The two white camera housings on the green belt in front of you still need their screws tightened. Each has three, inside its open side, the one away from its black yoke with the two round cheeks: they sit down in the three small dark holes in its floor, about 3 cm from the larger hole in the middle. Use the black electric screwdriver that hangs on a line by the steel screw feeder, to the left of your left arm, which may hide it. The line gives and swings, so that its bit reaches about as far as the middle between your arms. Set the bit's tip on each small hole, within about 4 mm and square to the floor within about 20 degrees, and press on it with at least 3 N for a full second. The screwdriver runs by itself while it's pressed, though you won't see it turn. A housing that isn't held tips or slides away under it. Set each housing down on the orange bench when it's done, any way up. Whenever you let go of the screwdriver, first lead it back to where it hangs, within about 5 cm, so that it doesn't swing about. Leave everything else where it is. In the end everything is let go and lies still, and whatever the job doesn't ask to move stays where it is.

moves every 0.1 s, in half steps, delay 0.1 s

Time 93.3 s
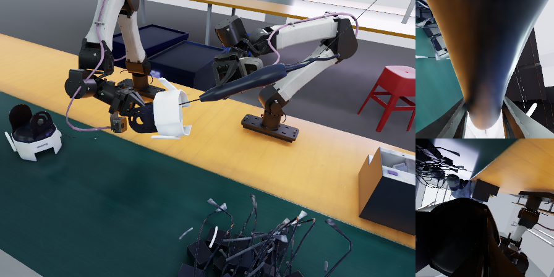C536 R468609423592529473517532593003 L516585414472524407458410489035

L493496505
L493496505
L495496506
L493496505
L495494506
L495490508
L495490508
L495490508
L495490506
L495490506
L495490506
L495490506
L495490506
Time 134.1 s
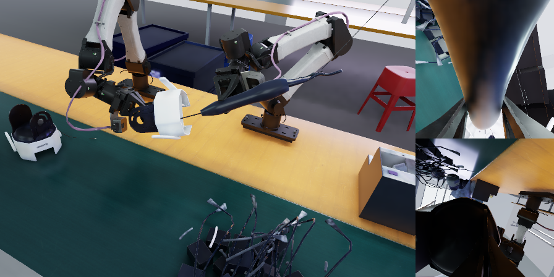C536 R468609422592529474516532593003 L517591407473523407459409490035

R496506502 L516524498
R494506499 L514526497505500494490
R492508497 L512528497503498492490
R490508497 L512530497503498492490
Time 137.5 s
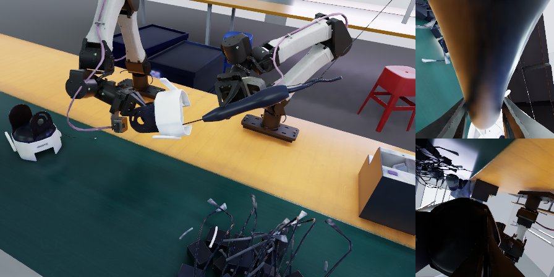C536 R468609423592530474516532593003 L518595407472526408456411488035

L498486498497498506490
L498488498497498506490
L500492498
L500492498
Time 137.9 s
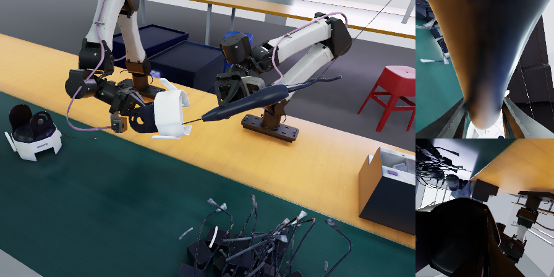C536 R468609423592530474516532593003 L518595407472526408457411488035

L500494498
L500496500
hold
hold
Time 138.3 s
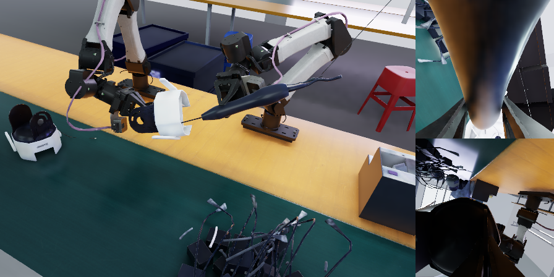C536 R468609423592530474516532593003 L517594407472525407458410488035

hold
L494502501
L487504505
L481504506
L477502506
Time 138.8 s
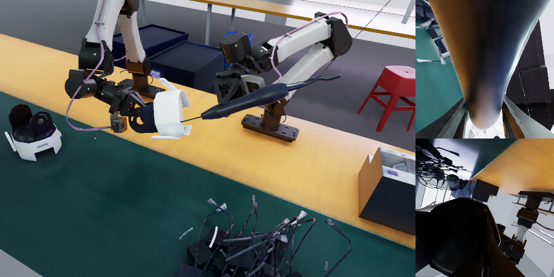C536 R468609423592530474517532593003 L517594407472524407459410489035

L479504506
R506500501 L477506508
R508498503 L473508510504506502490
R508496503 L471510509504508502490
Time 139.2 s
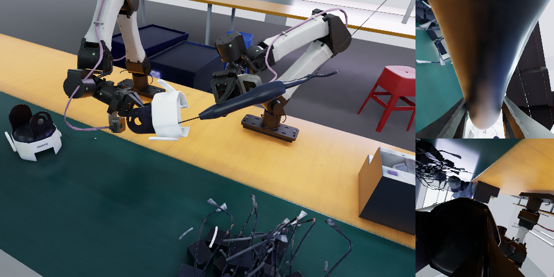C536 R466609422591531472518532593003 L516593407476523406458410489035

R508496503 L473508510504510502490
R508494503 L475508510506510505490
R510494505 L475508510506512505490
R508494505 L475508510506512505490
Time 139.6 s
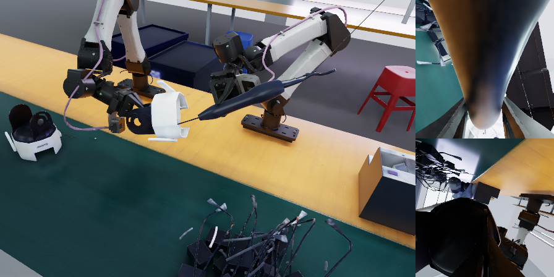C536 R466610422591531472518531593003 L515594407478523405457410488035

R508494505 L475508510506512505490
R508494503 L475508510506512505490
R508494503 L475508510506512505490
R508494503 L475508510506512505490
R508494503 L479512512506512505490
R506494503 L479516512506514505490
R506496503 L479516512506514505490
R506494503 L479516512506514505490
R508494503 L479516512506514505490
R506496503 L479516512506514505490
R506496503 L479516512506514505490
R506496503 L479516512506514505490
R506496503 L479516512506514505490
R506496503 L479516512506514505490
R506496503 L485514511506514505490
R506496503 L491512511506514505490
R506496503 L497512510506514503490
R504498502 L499516510506514503490
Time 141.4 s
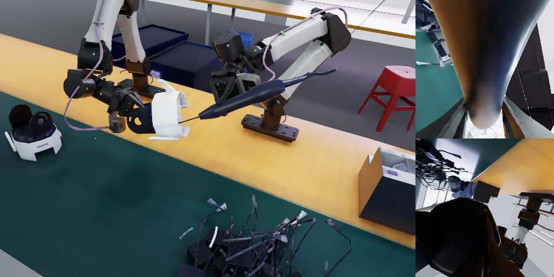C536 R467609422591530473517532593003 L516593407478522405458410489035

L495522510508514501490
R496504498 L489528509508514497490
R494504497 L487530509508514497490
R494504497 L485532509509514495490
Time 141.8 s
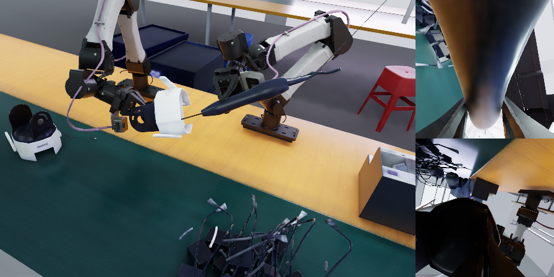C536 R468608423592528474516532593003 L517591407477521405460409490035

R494504497 L485532509509514495490
R494504497 L485532509509514495490
R494504495 L485532509509514495490
R494504495 L485532509509514495490
R494504495 L481534510509514495490
R494504497 L477538510509514495490
R494504497 L477538510509514495490
R494504497 L473538512508514497490
R496504498 L469540513508514497490
R496504498 L471540513508514497490
R500500498 L472536515508514499490
L476534516508516499490
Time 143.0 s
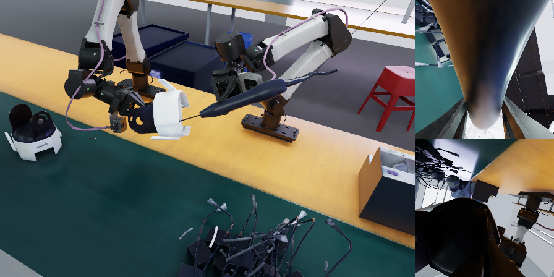C536 R467609423591530473517531593003 L516592407478521405460409489035

R504496498 L476534516508516497490
R504496500 L476534516508516497490
R504496500 L479534514508516497490
R504496500 L479534514508516497490
R504496500 L479534514508516497490
R502496500 L477534514508516497490
R502496500 L477534514508516497490
R502496500 L479534514508516497490
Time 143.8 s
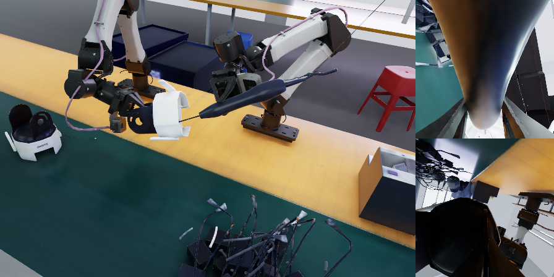C536 R467609423591531473517531593003 L516592407479520404460409489035

R502496500 L478534516510516497490
R502496500 L478534516510518497490
R502496500 L489530511510518497490
R502496500 L495526508510516497490
L501524506510518497490
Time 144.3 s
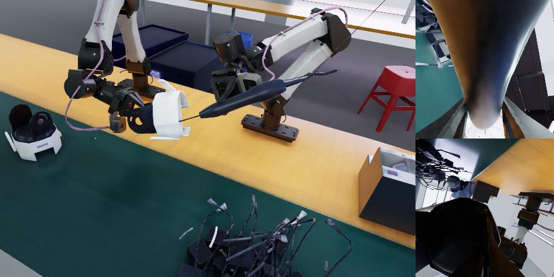C536 R467609422592530473517532593003 L516592407479520404461409489035

L504526504509516495490
R498504500 L504528504509516493490
R494506497 L506530503509514489490
R492506497 L508532503509512489490
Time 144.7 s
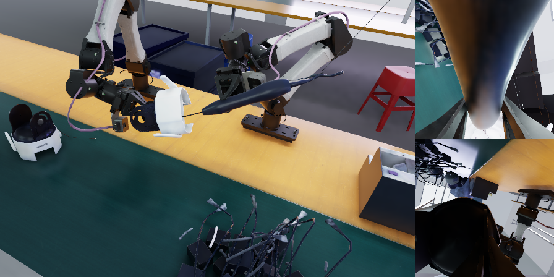C536 R469608423593528475516532593003 L518590406475520405464407490035

R490506497502504504498 L510532501507510485490
R490508497502506504498 L510536503508510483490
R490508497502506504498 L506540503508508483490
R490508497502504502498 L502542504508508481490
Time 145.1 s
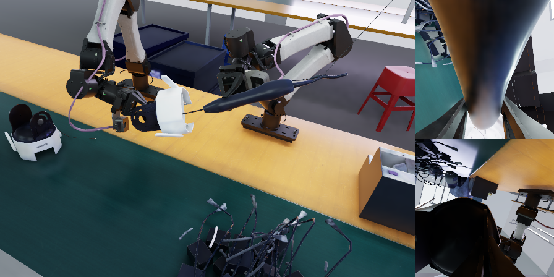C536 R469608423593528475516533593003 L519588406473519406466406490035

R492508499504504502498 L502544504508508481490
R494508499 L502544504508508483490
R496508500 L502544504508508483490
R496508500 L499542506508508483490
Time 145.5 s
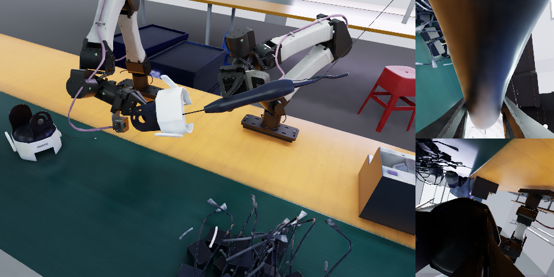C536 R469608423593528475516533593003 L519589405473520406465407490035

R496506502 L497534508507506487490
R496506502 L497520506505506492490
R498504502 L498512504502504496490
L498506502
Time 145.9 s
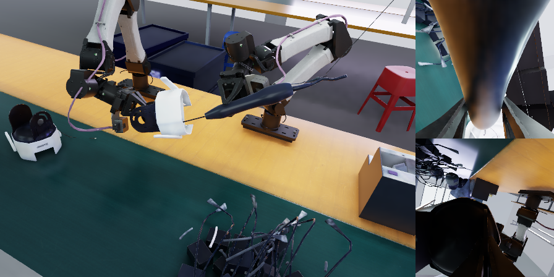C536 R469609423592529474516532593003 L520593406473525407459409488035

hold
hold
L500496500
L500496500
L500496500
L500496500
L500496500
L500496500
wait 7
L494498499
L488498499
L482498498
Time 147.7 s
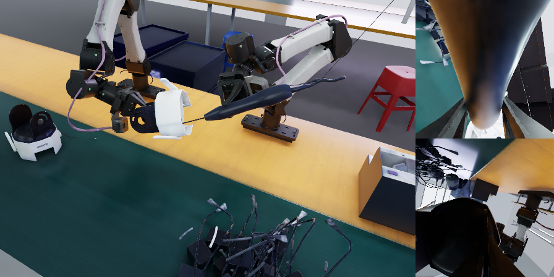C536 R468609423592529474516531594003 L519594406471525408458410488035

L484494497
L490492497
L494488497
L494486497
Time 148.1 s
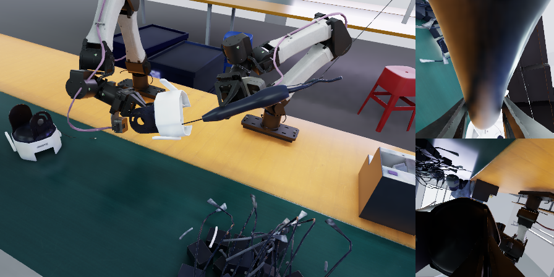C536 R468609423592529474517531594003 L518595407471526408457410488035

L494486497
L494486497
L494486497
L494486497
L494486497
L500484496
L506482497
L506482497
L505486494
L505488494
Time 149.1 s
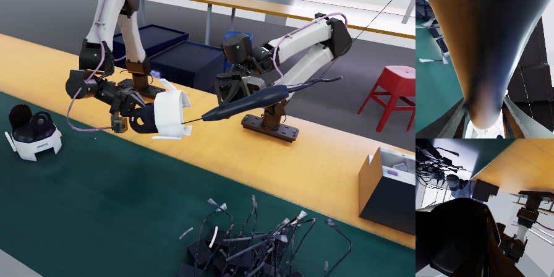C536 R468609423592529474517531594003 L518595407471526408457410488035

L505488494
L505488494
L505488494
L502488496
L502490498
L502494498
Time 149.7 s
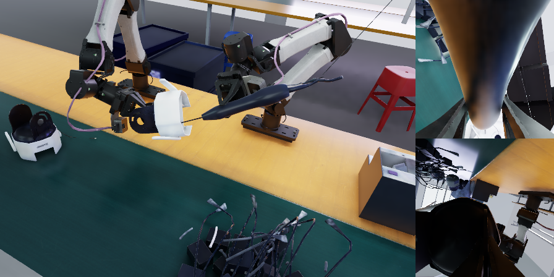C536 R468609423592529474517531594003 L518594406471526408458410488035

L502496498
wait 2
L502500496
L503502494
L503502494
